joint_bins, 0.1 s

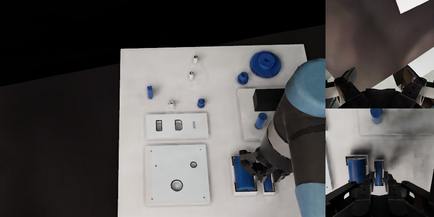R joints -197 -89 138 -139 -90 0, 384 -228 43, -1 0 -100, -29 -96 0, 19. L joints -205 -117 115 -88 -91 17, 323 246 308, -1 -2 -100, -66 -75 2, 85. Camera 186 35 789, 45 -15 -88, -32 -95 0

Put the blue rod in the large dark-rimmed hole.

128 124 126 134 128 128 57 128 128 128 128 128 128 255
